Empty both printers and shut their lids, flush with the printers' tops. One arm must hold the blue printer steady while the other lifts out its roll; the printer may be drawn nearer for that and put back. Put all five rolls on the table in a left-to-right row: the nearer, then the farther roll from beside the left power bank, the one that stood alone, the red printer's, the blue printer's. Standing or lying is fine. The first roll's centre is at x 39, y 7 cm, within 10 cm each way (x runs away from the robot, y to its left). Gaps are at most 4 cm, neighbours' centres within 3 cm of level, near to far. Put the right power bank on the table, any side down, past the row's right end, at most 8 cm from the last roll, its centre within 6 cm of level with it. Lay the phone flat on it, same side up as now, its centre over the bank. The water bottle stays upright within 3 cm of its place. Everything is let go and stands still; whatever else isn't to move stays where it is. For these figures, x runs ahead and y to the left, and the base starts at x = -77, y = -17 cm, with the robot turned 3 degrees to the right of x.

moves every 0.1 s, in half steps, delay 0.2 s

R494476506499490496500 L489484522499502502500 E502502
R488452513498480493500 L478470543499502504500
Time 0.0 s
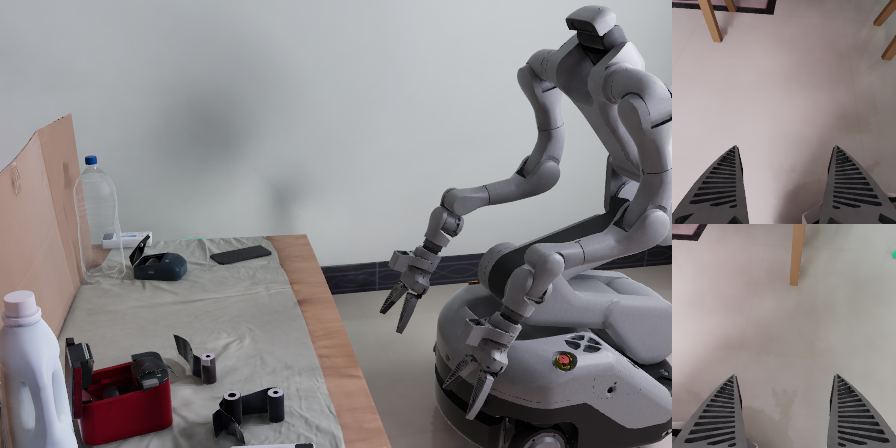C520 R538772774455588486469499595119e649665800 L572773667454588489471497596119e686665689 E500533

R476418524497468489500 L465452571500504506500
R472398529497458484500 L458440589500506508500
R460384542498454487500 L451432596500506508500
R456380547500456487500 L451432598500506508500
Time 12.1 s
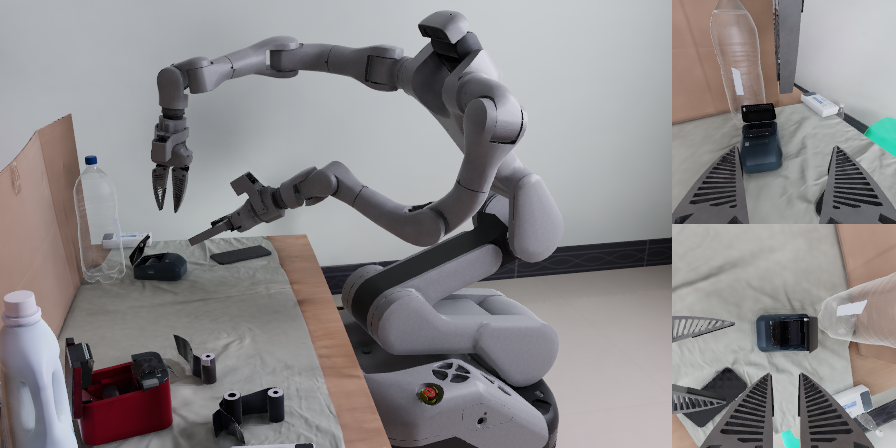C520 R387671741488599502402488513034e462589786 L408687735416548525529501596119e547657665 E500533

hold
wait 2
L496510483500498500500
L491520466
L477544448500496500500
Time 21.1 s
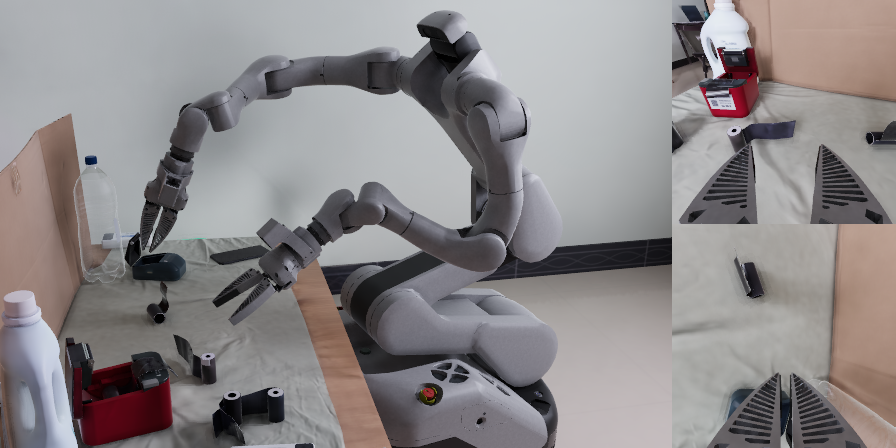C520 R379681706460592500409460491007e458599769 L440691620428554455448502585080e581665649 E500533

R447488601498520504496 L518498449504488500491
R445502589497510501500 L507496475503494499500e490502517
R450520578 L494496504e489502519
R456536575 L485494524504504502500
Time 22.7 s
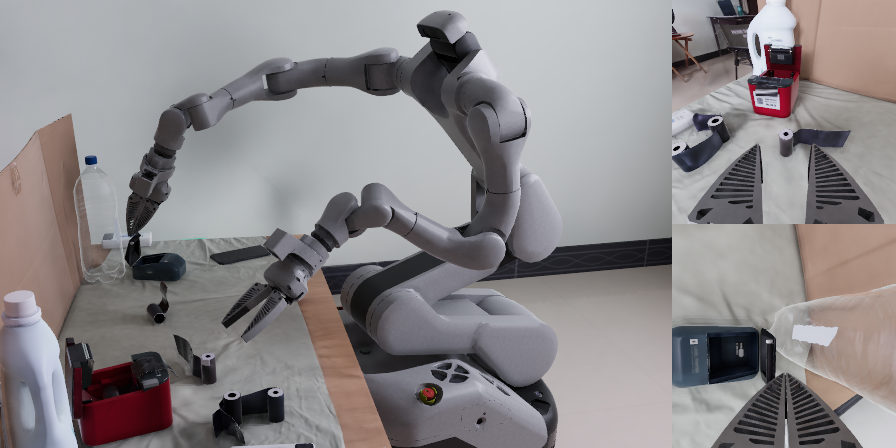C520 R363687737458590506410457507000e461603781 L446690604435555448438501579065e581665651 E500533

hold
R519498497499502502500 L491514491
R539496495 L480526485
R554504497498500499500 L466548472
R559508495496496498500 L457562459
R555520494494488499500 L459556454
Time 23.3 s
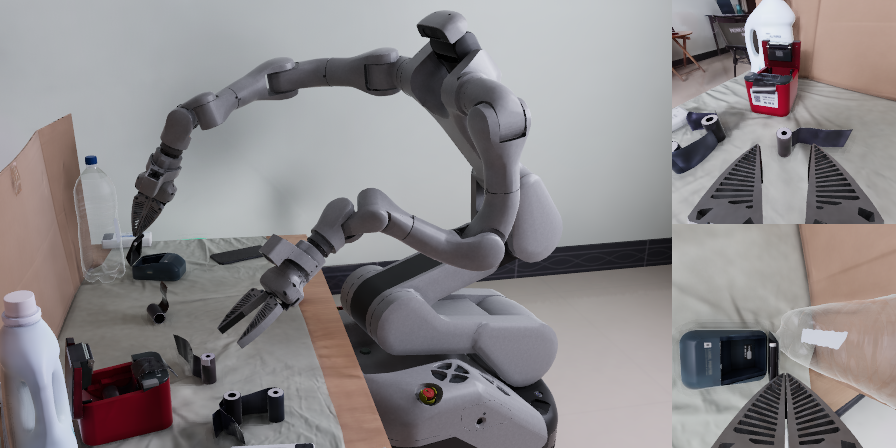C520 R369687734457590504410457508000e463603786 L442696603434555449439500579065e579665649 E500533

R551530494492482499500 L460544456
R540538494493480497500 L469530467
R528538495495484498500 L477520472
R517534497496490500500 L488508484500498500460
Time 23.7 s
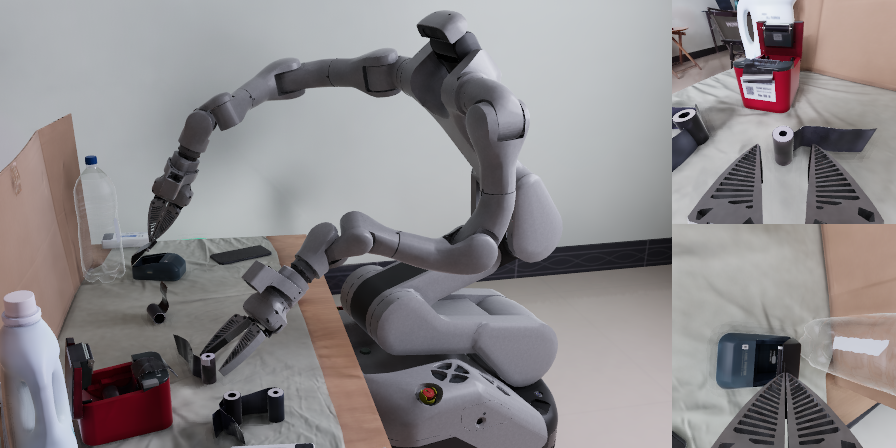C520 R379692732458590493409458499000e467606795 L433707595434555449439500579065e574664644 E500533

R512530497498494499500 L496500489500498500460
R505522498 L500498496500500500460
R503516499 L502500496498500499473
R502514501 L502500496498500499473
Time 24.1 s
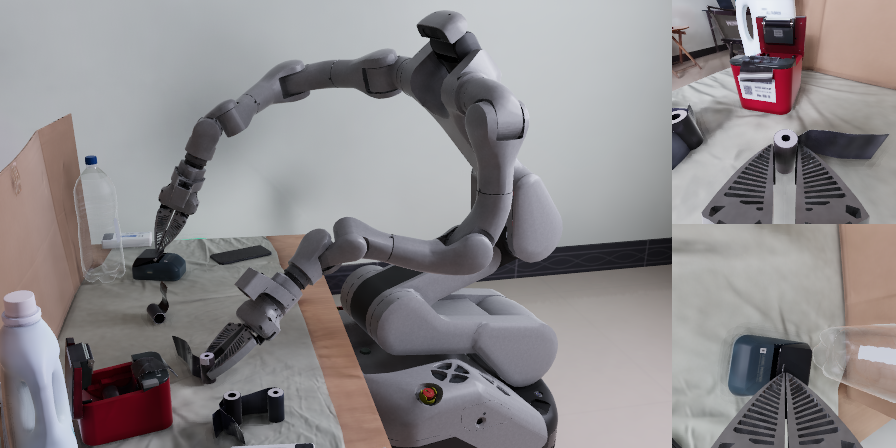C520 R381697731458590490409458496000e470607798 L432707594435555448438500579028e572663643 E500533

R503514499 L502500496498500499473
R501510498
R501506498
R503504499
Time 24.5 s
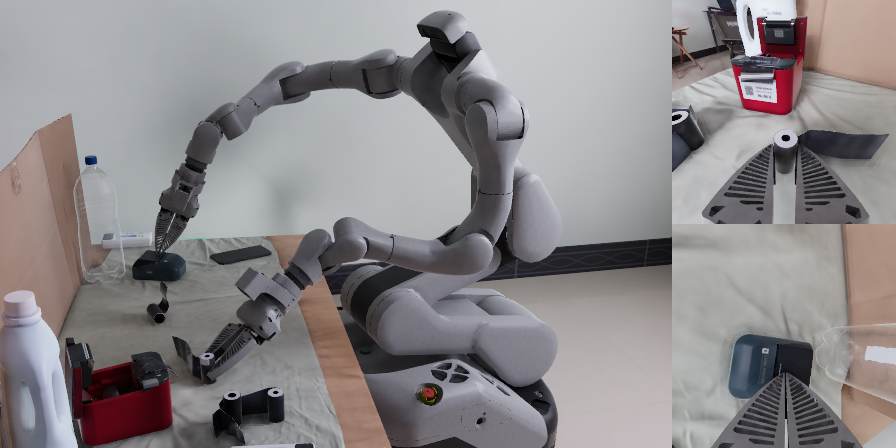C520 R381698731458590491410458496000e470608798 L432707593435555448438501579028e572663643 E500533

R502504501
R502504501
R500504500
R500504500
R502504501
R502504501
R503504499
R502504501
R502504501
R502504501
R507480503 L500476500
R514456508497502501500 L500452500
R503440538485518504500 L485416515502504501490
R489436565473532508500 L469396535502510501490
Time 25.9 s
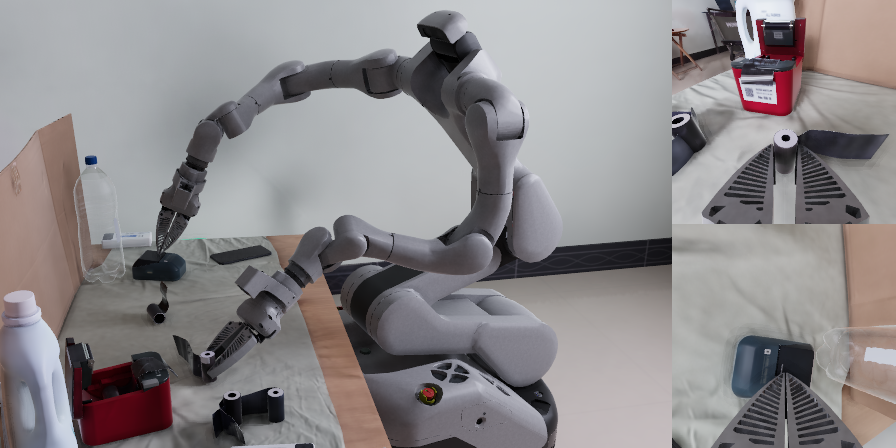C520 R383695731458590490409458496000e472607801 L433703593435555448438502579028e571663643 E500533

R478470589468540508500 L440418565501522503490
R474498593466542507500 L421456590501532503490
R474512583472538505514 L414482600501536503490
R473510576476532505506 L416492596500534500490
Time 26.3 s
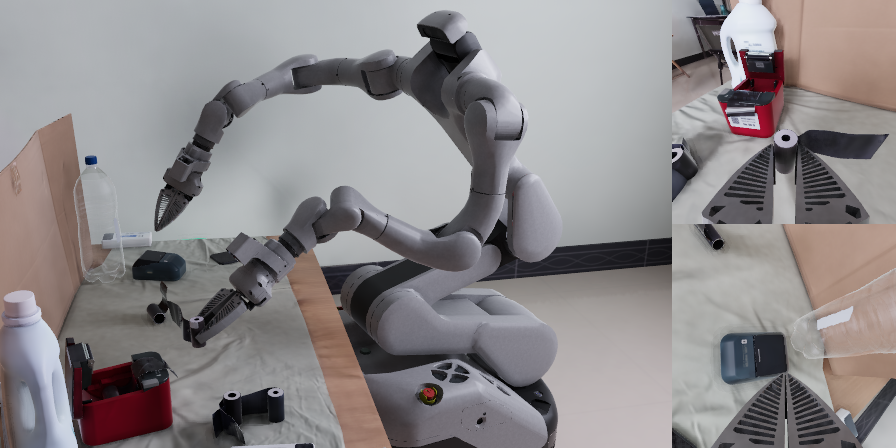C520 R378685744448583479416456533001e481604813 L421689608427555461453501588028e563660640 E500533

R474506563476528505506 L417510592500534500490
R474504558478528505500 L418522591501532503490
R475502557480528506510 L450556548501518503490
R489524559479526502510e542544519 L477584512500506500490
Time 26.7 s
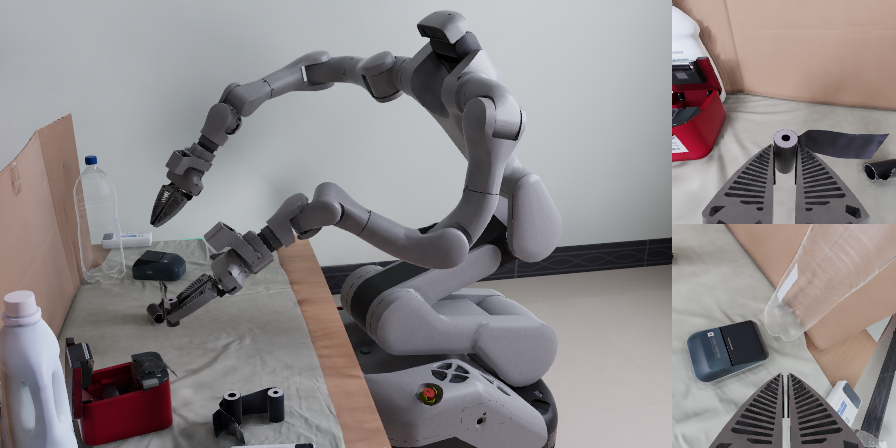C520 R372683753441577476426460555006e488604819 L406692627420555478474501597028e557657635 E500533

R505552572477530497516e549544522 L495578496
R505560583473534497512e551538523 L501556498
R499560591469540497523e553530524 L503526499
R494558598469544497519e549524522 L502510501
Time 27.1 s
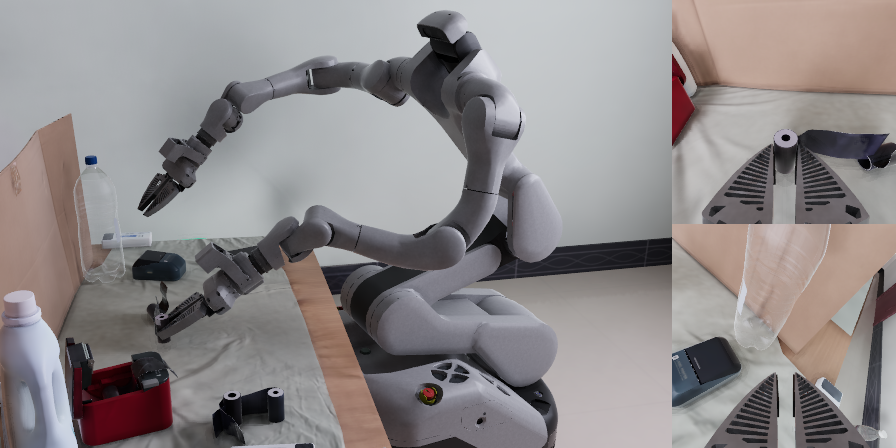C520 R366679759434570475437465569024e493608822 L403705629419555480477501597028e555656633 E500533

R491556605466546498535 L500502500501500503514
R489552598468544499527 L500502500501500503513
R483536589471540500539e533568495 L502502501500500500512
R477522577471538500528e529592480
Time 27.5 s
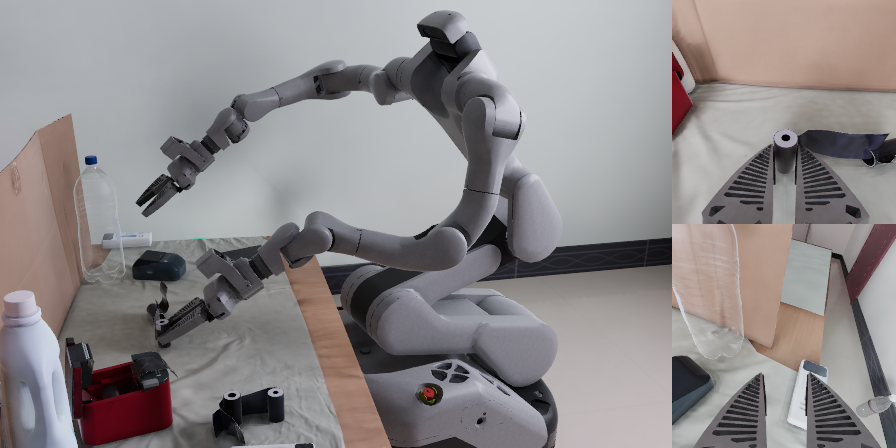C520 R361684776425563479463486592065e500614824 L403706629419555480477501597037e556656633 E500533

R493534560476530496526 L514478504
R494520539483520499514 L524452506
R494506519491510500507e507536484 L553426499502498501500
R499506506e505532485 L575412494502496501500
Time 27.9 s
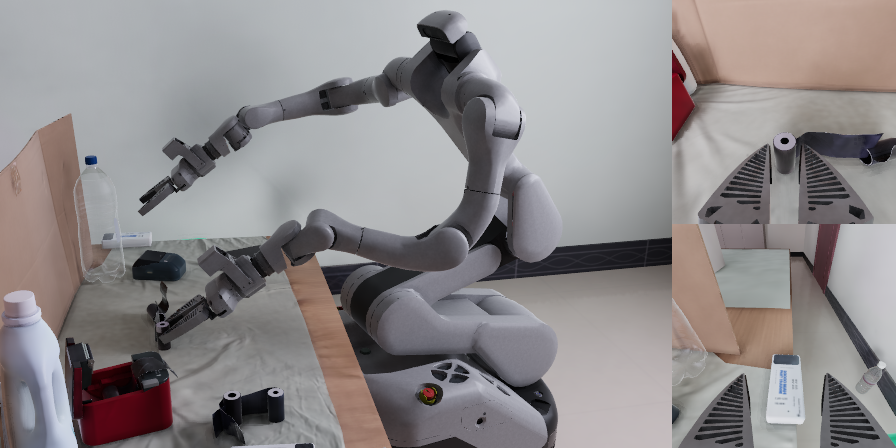C520 R357686788421560485483501598102e504624822 L405702629419555480477501597039e559657634 E500533

R503508499 L593438467500492500500
R501504498 L605470441501488498500
L610498424501484498500
L609508421501484498500
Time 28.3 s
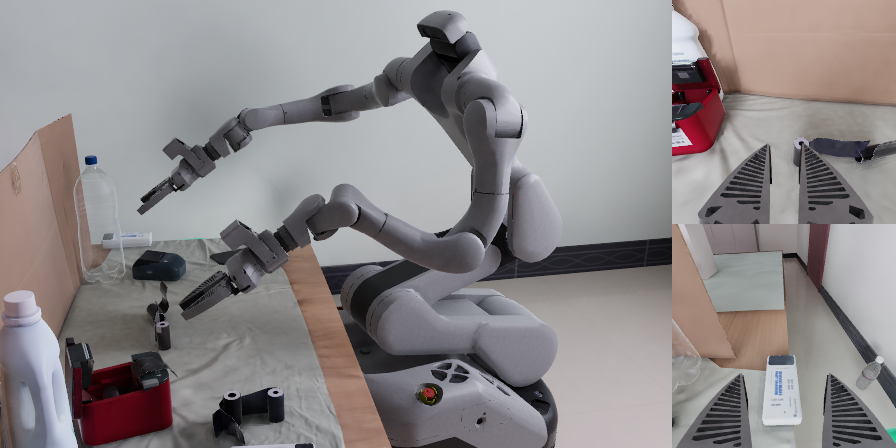C520 R357686789421559486485503599103e505628820 L422688620420554474470501595039e570660634 E500533

Re502516490 L610512420501484498505
Re502518490 L609510421501484498505
R500502496 L608510423503484499508
L606510424503484499507
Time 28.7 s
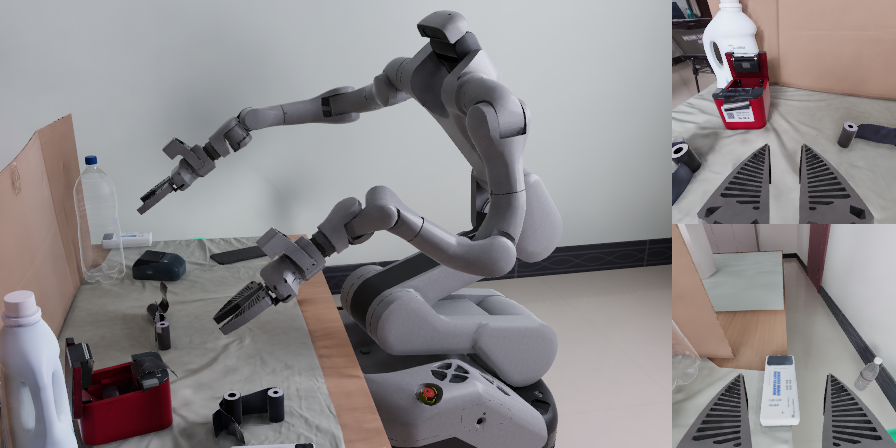C520 R357687789421560486485503599103e505629820 L444688602424554464458501591042e588661636 E500533

L604510423501484498511
L604508423500484500508
L598506427502484501511
L594506432502486501508
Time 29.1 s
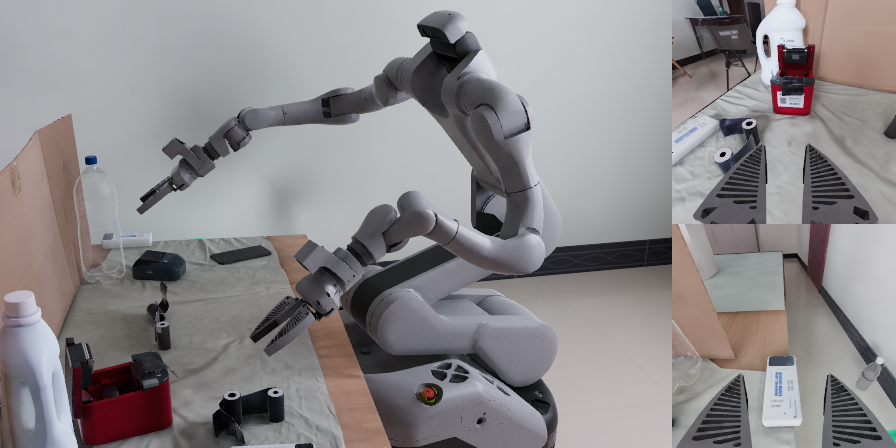C520 R357686789421560486484503599103e505630819 L469689581431555453445502583056e605659638 E500533

Re503512493 L568504451502490501508e554480502
Re503512493 L547504468502494501505e538482497
R502502496 L523500482
L505502498
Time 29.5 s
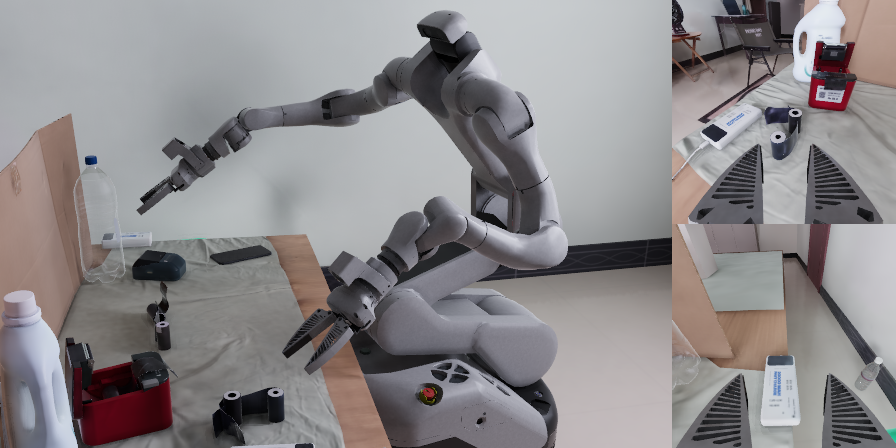C520 R357687789421560486484503599103e505631818 L481690571434555449439501579064e614656640 E500533

L498500505
L498498504
L498498504
L497498503
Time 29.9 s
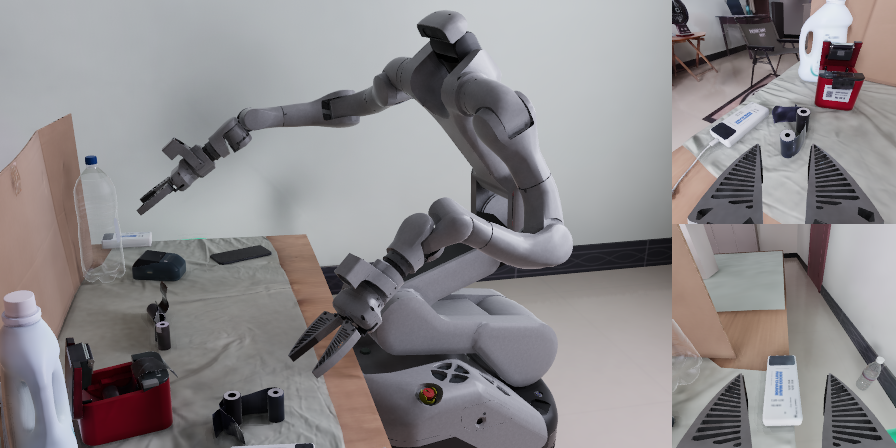C520 R357686789421559486484503599103e505631818 L482690570434555449439501579065e616655640 E500533

hold
hold
hold
hold
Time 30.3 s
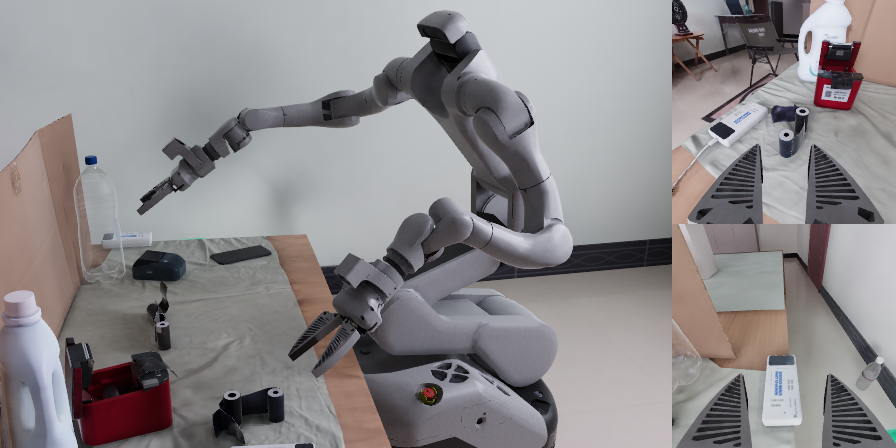C520 R357686789421560486484503599103e505632818 L482690571434555449439501579065e615655639 E500533

L483520488
L469542477
L454566460
L441576450
L450558454
L462534461
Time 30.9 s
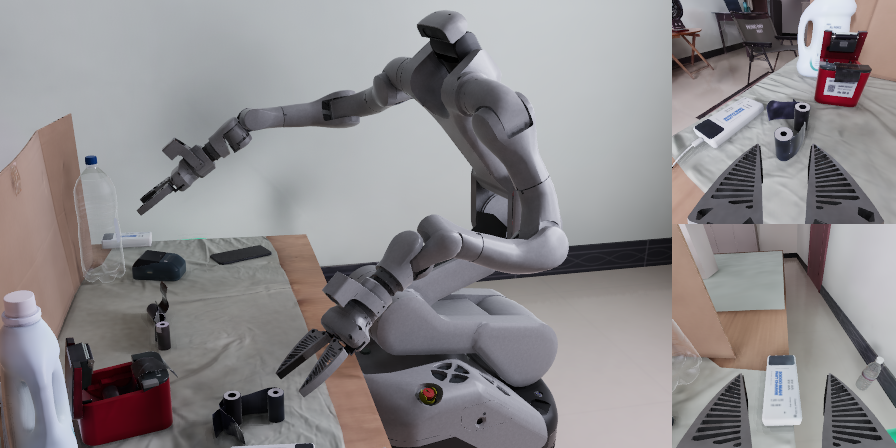C520 R357686789421560486484503599103e505632818 L473703565433555450440500580065e611656635 E500533

L480514480498498499460
L493504490498498499460
L500502496498500499460
L502502496498500499471
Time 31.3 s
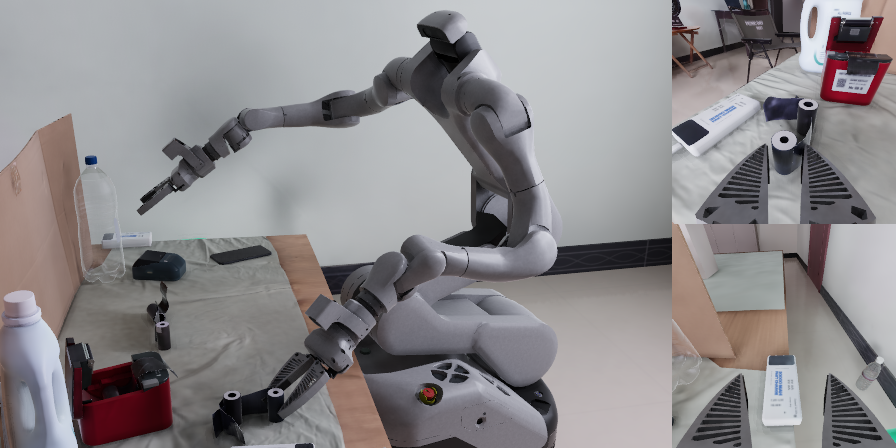C520 R357686789421560486484503599103e505632818 L468707561434555449439500579030e605657632 E500533

L502502496499500497471
L501502498499500497471
hold
hold
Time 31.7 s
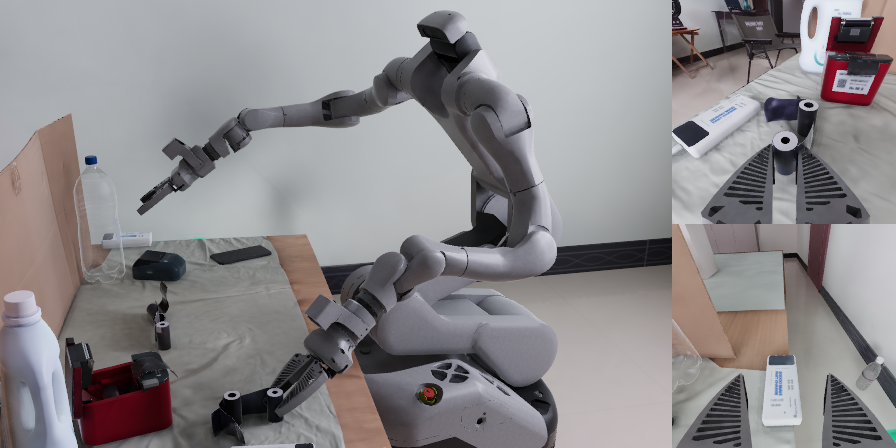C520 R357686789421560486484503599103e505632818 L468707561434555449439501579030e605657632 E500533

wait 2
L503478499
L503456499
L482418512
L465394524501504503490
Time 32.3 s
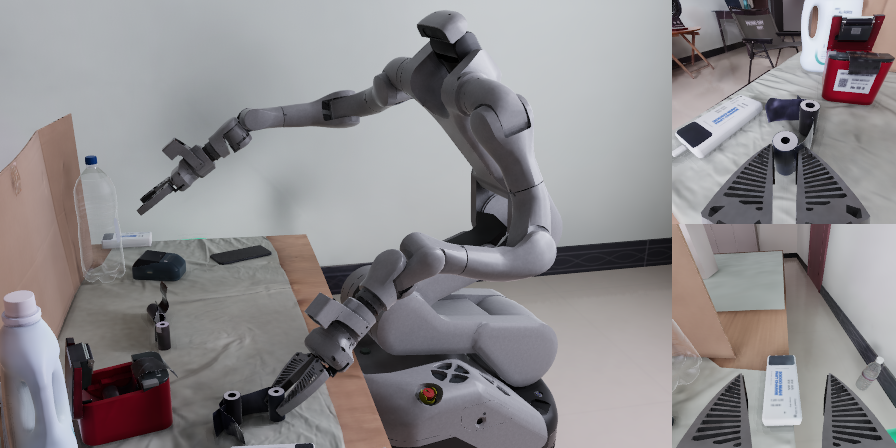C520 R357686789421560486484503599103e505632818 L469703560435556449439502579030e603657631 E500533

L430416550500512504490
L405452567501516503490
L393478577501516503490
L392486575501516503490
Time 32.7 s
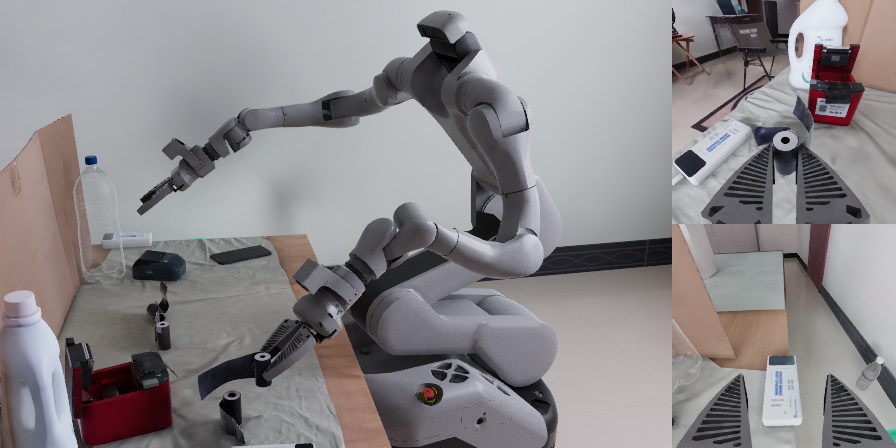C520 R357686789421560486484503599103e505632818 L458689569432556453444502583030e594657629 E500533

L395490569501516503490
L394488567501514503490
L392488570501514503490
L392486570501516503490e423482481
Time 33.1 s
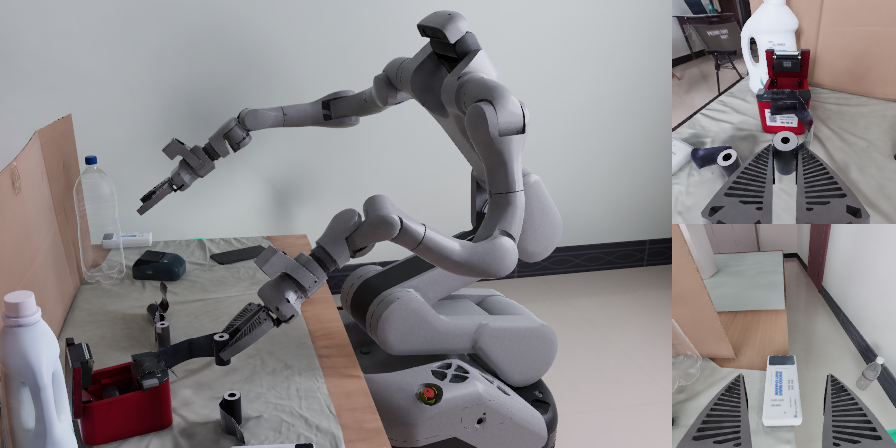C520 R357686789421560486484503599103e505632818 L437689586427556462455501589030e579657626 E500533

L396504566500516504490e431478483
L402522559498514504490
L442556533499508502490
L474576510
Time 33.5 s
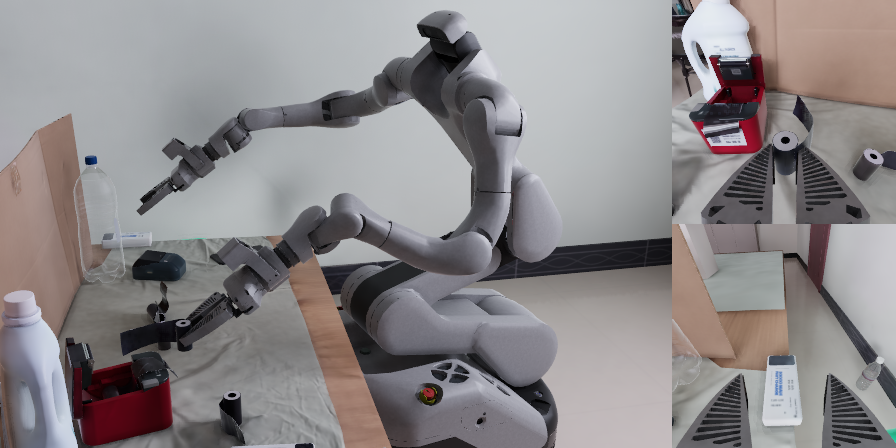C520 R357686789421560486484503599103e505632818 L416692600422556470465502594030e567655624 E500533

L494572499
L502556501
L502526501
L501510503
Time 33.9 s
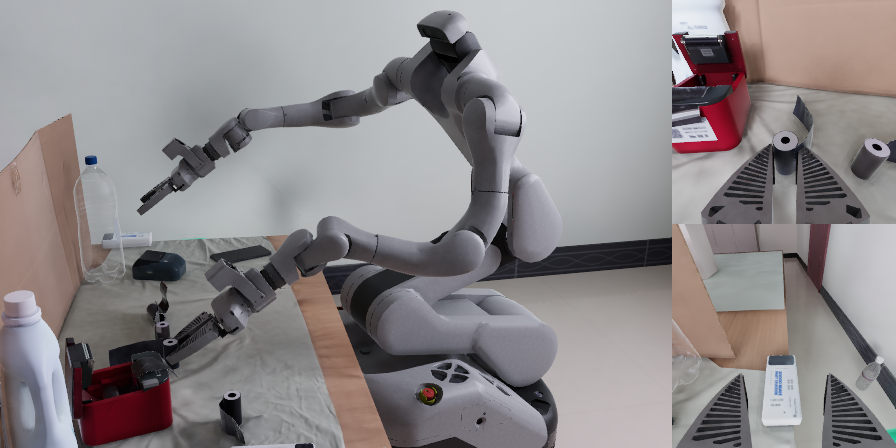C520 R357686789421560486484503599103e505632818 L412705602421555471466501594030e564654625 E500533

L499502502502500501514
L499502502502500501513
L498500504500500500512
hold
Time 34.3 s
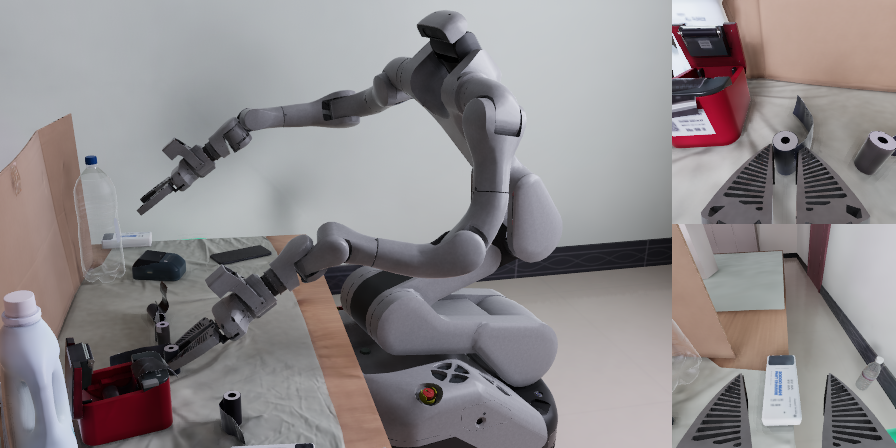C520 R357686789421560486484503599103e505632818 L413706602422555471466501594040e564654625 E500533

hold
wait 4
L512480503
L521460507
L544436509
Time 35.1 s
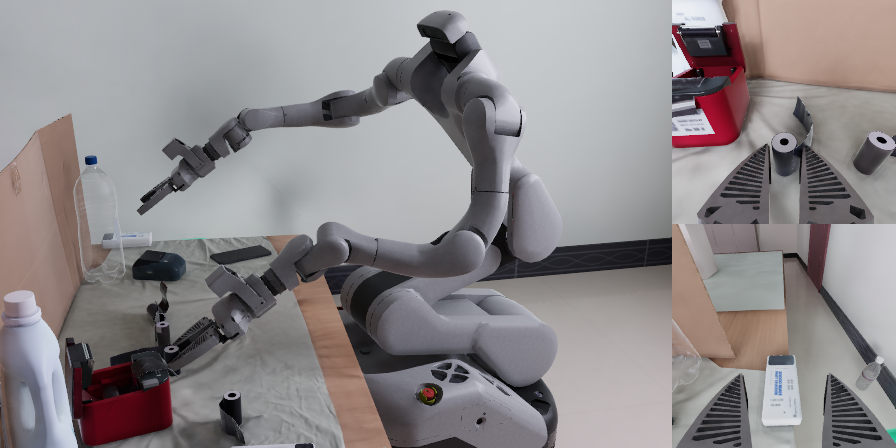C520 R357686789421560486484503599103e505632818 L413704602422555471466501594041e566655625 E500533

L562418508502498501500
L581436479500490500500
L594464456501486498500
L597494438501482498505
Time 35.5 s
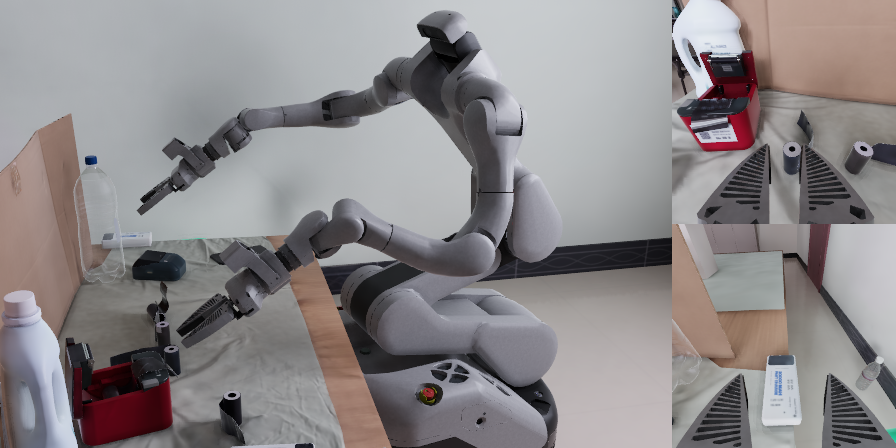C520 R357686789421560486484503599103e505632818 L427688598423554466461501592041e574657627 E500533

L594508430500480500505
L593514428503480499510
L592512425503480499509
L585512431503482499513
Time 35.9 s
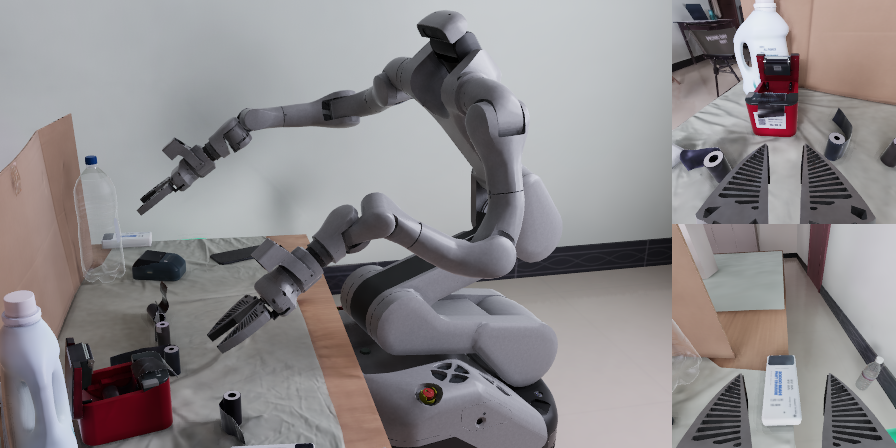C520 R357686789421560486484503599103e505632818 L444688583428554456449502586048e585659629 E500533

L577512440503484499510
L556508457503488499509
L539506471502492501506
L518506488
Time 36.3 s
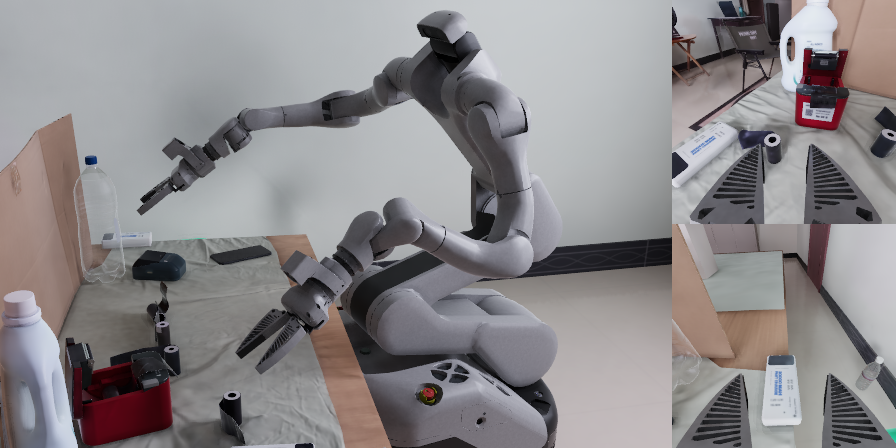C520 R357686789421560486484503599103e505632818 L459689569434555448439501579062e593659631 E500533

L504504500
hold
hold
hold
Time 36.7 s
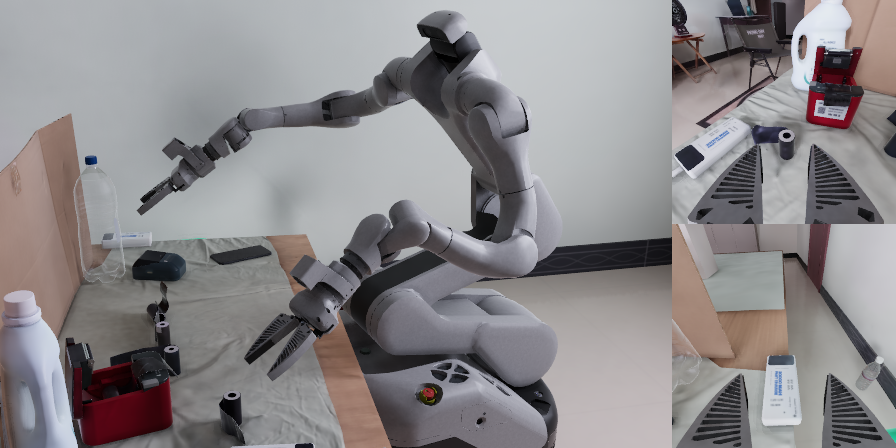C520 R357686789421560486484503599103e504632817 L462690568435555447437501578064e595659631 E500533

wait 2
R491518496 L485520489
R479536493 L470542478
R460560487499498502500 L454564460
R443570481498496504500 L444574449
R437560479 L453556453
R435542480 L464534462
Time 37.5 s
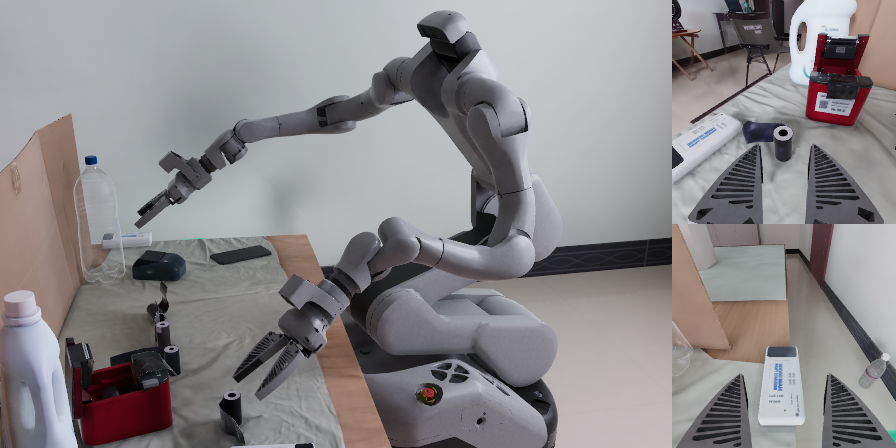C520 R352702787422561485482501598103e500636811 L453703562435555448438500578064e591658629 E500533

R446526483 L478512480498500499460
R456514487 L491500490498500499460
R473502492498500504460 L497498497498500499460
R487496494499500502460 L499500497500500500469
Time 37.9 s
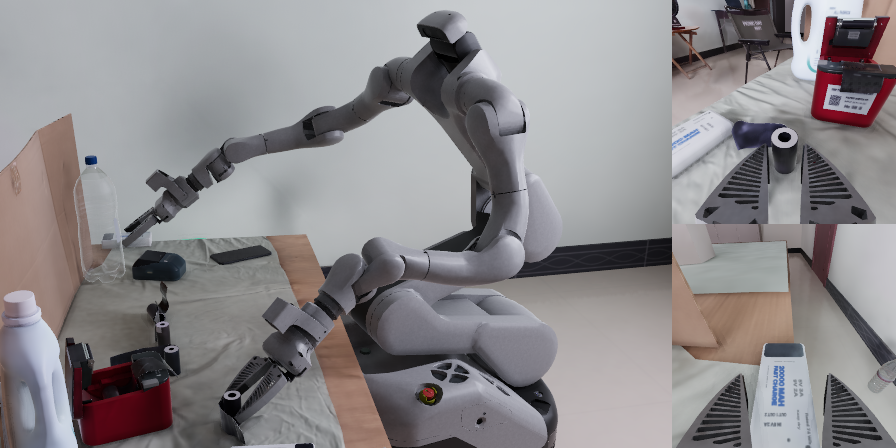C520 R343710785422560484482502598103e493640801 L449707558435555448438500578032e586657626 E500533

R496498498500498500460 L499500497500500500470
R498500499500500500460 L499500497500500500470
R500500500502500501460
R500500500502500501460
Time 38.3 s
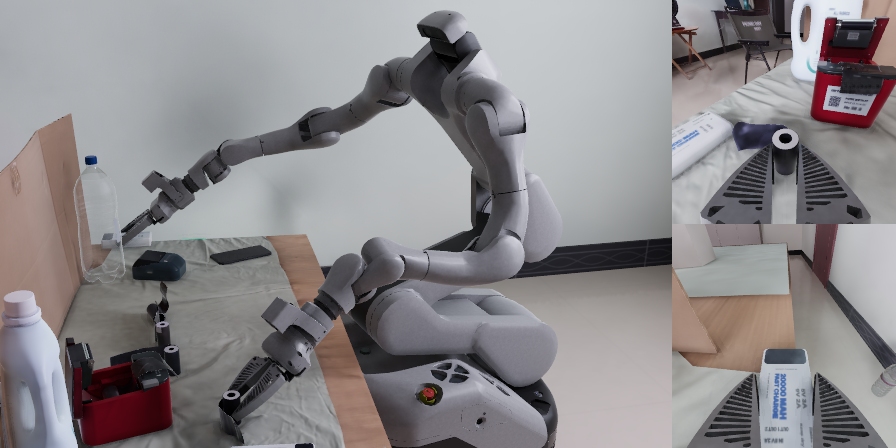C520 R341709784421559484482503598073e490640798 L449707558435555448438500578032e586657626 E500533

hold
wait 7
R510476502 L500476500
R520452504 L500452500
R541422492 L484418521500504500490
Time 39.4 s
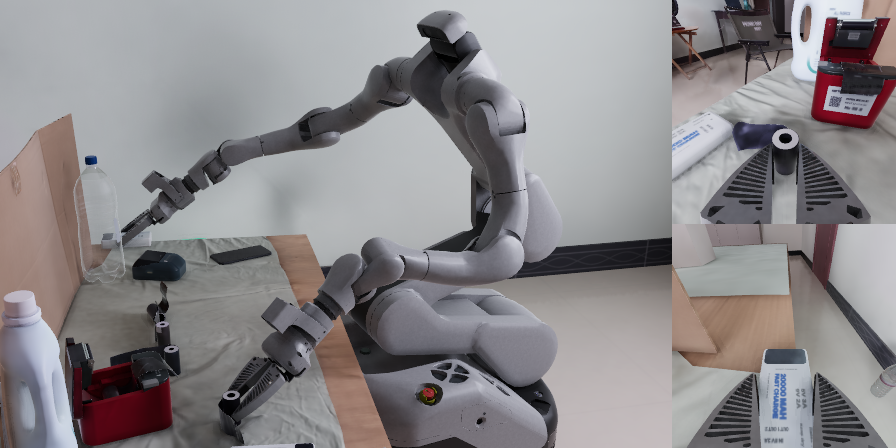C520 R342708784421559484482502598073e492639801 L449706557435555448437501578032e585657625 E500533

R563410477501498498490 L472398538500506500490
R577442434503492499490 L447422571499512502490
R582482403503490497490 L428456597501518503490
R584502384502490496490 L423484610502520501490
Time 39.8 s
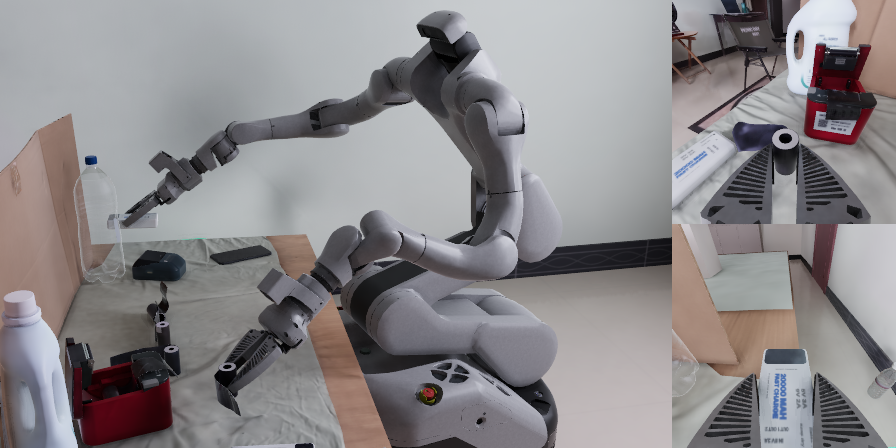C520 R351691778420558484481502598073e499637810 L444690564433555450441502580032e580656625 E500533

R574496382501490498490e530536487 L421490609502520501490
R568496377498490499490e521542472 L423494606502518501490
R561494376500492500490 L424496602500518500490
R557494372500492500490 L423496604499518502490
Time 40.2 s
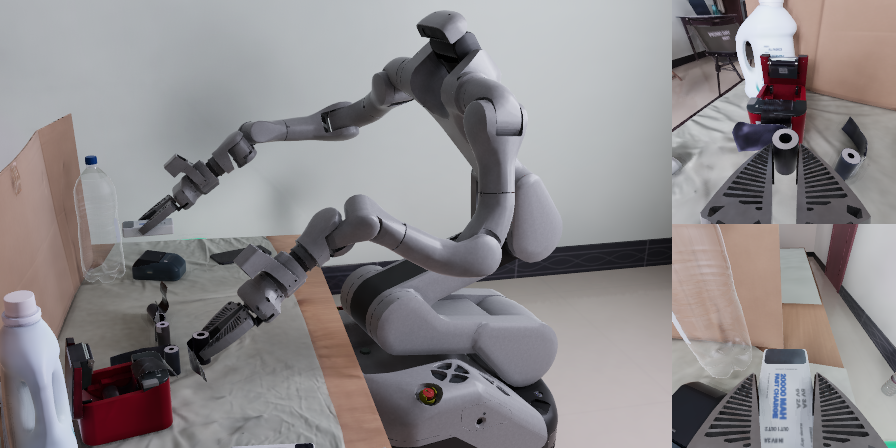C520 R367691755423560479474501597073e505641810 L428688586427555460453501588032e571656626 E500533

R551490365498490499490 L423492604499518502490
R540486365497490501490 L425508600501518503490
R535486362497492501490 L427524597501518503490
R528484362499492502490e482542411 L457560558500510500490
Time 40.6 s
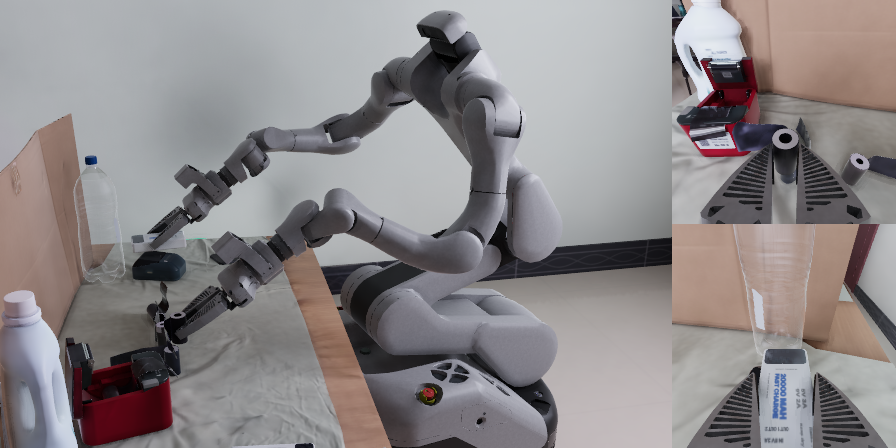C520 R378692730425561475469500595073e505648801 L413689608422555470465501594032e562656628 E500533

R522480361498492504490e483540401 L482584521
R524490357497490501490 L497576503
R523498359499490502490 L504560502
R509534406 L503530503
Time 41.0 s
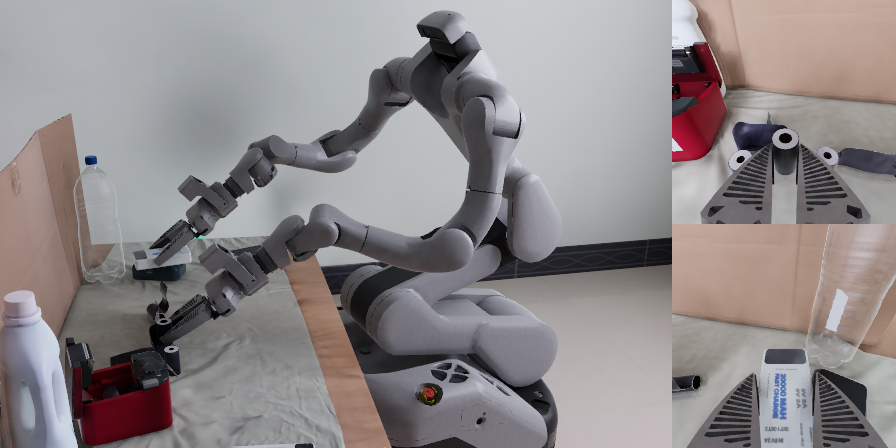C520 R386693702426561471463499593073e503655786 L407703615421555474469501595032e559655629 E500533

R502568446e525522454 L503514503
R497566481e527518473 L503504503500502500514
R508556488 L502504505500502500513
R502526496 L502502505500500500512
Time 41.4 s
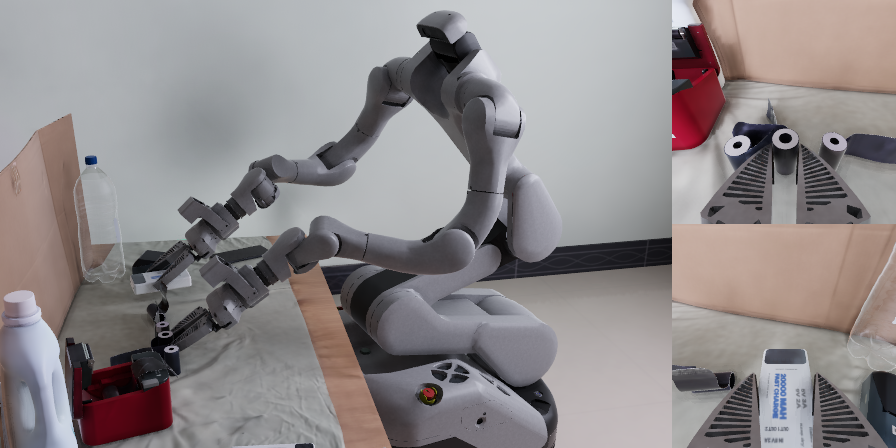C520 R387703689426560470461498592073e504658776 L407706615421555474469501595032e559655629 E500533

R498506499 L500502504
R496496498498500499516 L510480507
R496496498498500499516 L522458510
R496496498500500500515 L543432506501504498500
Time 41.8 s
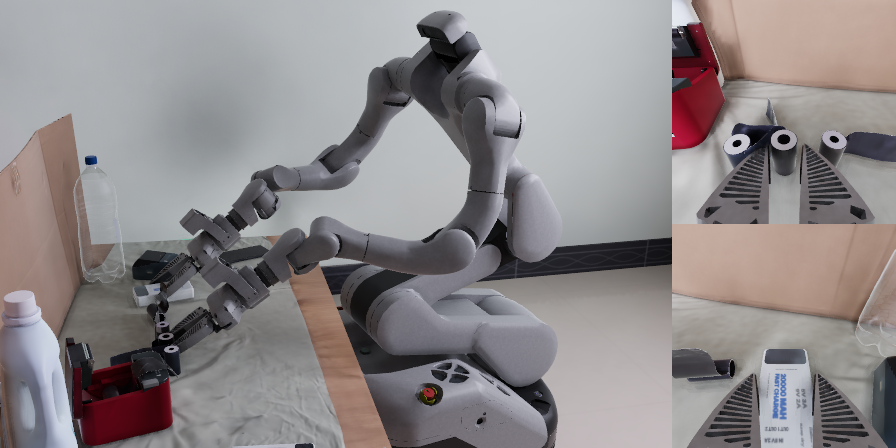C520 R388707689426560469461499592073e506659775 L408705615421555473469501595042e561656629 E500533

L559414504501508494500
R510480507 L574420476493522486500
R523464512 L580434452490536478500
R541444536503490499500 L575450424486538476500
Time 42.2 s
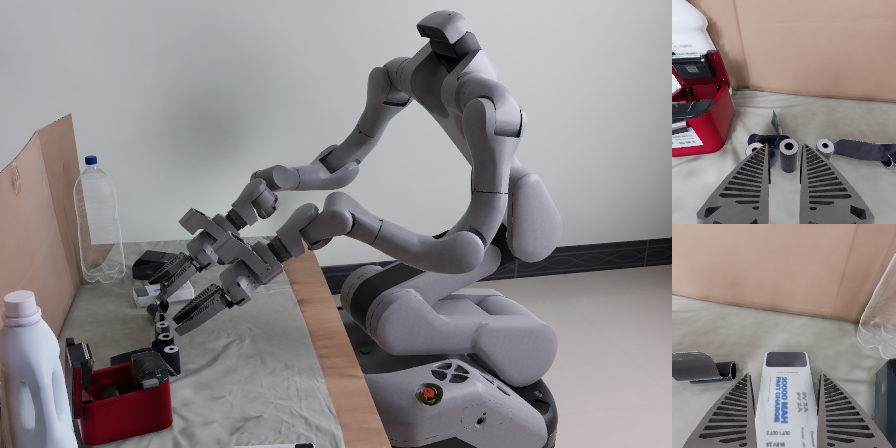C520 R387705689426560469461499592086e506659777 L419690615421558480477502597042e566652622 E500533

R549430557503482499500e517490569 L565460417486536476500
R530456575506472501500e510472596 L563468412486532476500
R522496573509464500500 L560468409485528476500e529334397
R506512579509468500500 L555466411486524476500e516330420
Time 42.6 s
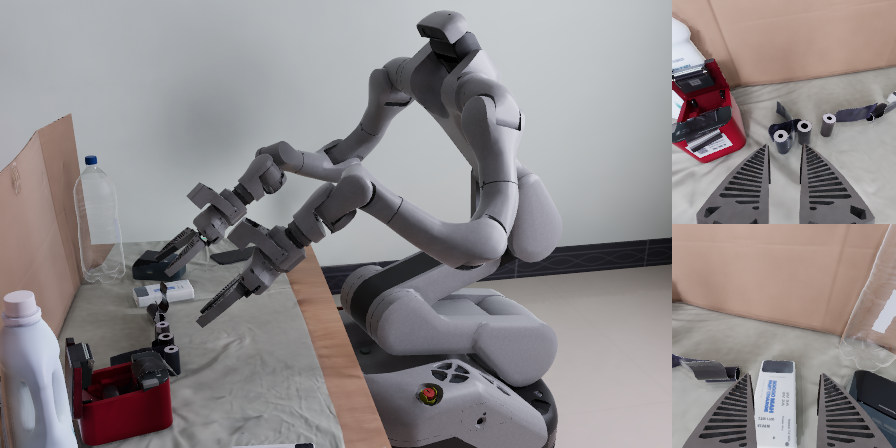C520 R393691697430559461451499587086e507655788 L433683603429570496505511599042e572632601 E500533

R496512577508472501500 L549454395486520478500
R491514575506474501506 L543450403486518478500
R489512574505474498506 L535446406485516480500
R490512572503474497508 L529442415487516481500
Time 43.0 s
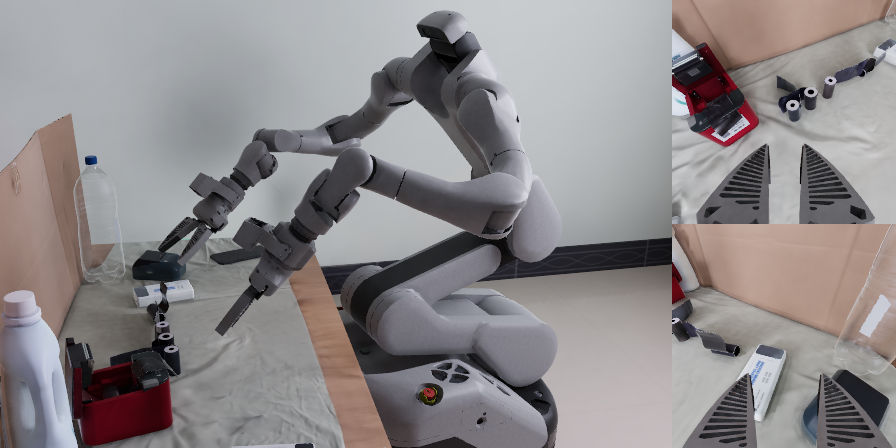C520 R393692710440560448432496573089e506644807 L446681589445583503527515595042e573605588 E500533

R490510572502474496505 L529442416487514481500
R490510572502476496508 L529440415485512480500
R485506572501476498506 L535444417486512478500
R485504568499476497509e483488499 L541442409485512476500
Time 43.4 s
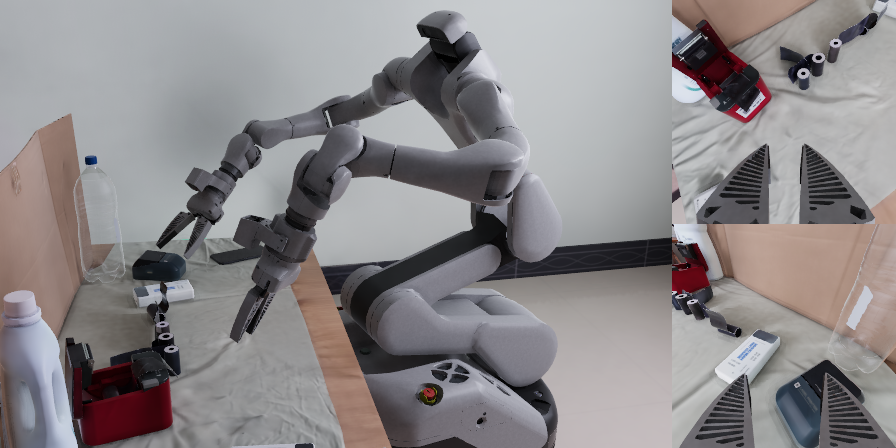C520 R392693725454562436418498557098e504633816 L458676572464593500543517589042e567587586 E500533

R486506566500476496507e474500484 L548444403482510472500
R488502552497480497507 L545446408482506477494
R483494543496484498505 L541452418483504479494e473424512
R488494523498490499500 L530458432486502487495
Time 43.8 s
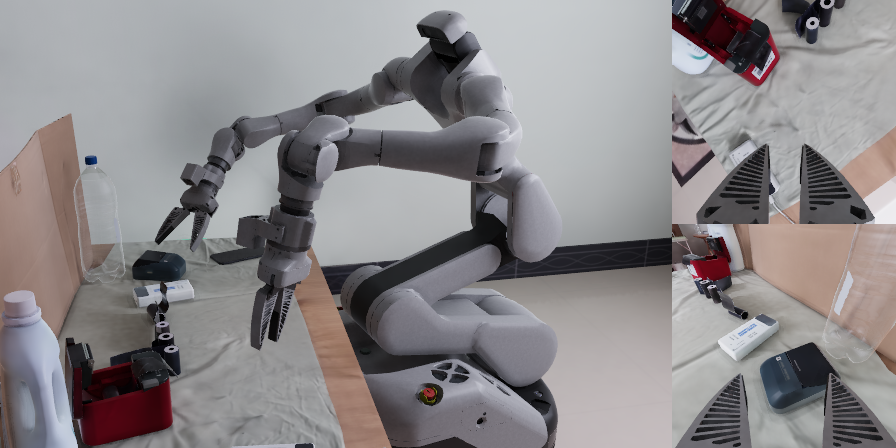C520 R390695737468563429409502542107e500631816 L471671554486599490552516584038e561576587 E500533

R489492506 L507448450489500495500
L505476478
R503504499 L491480496
R503504499 L494492504
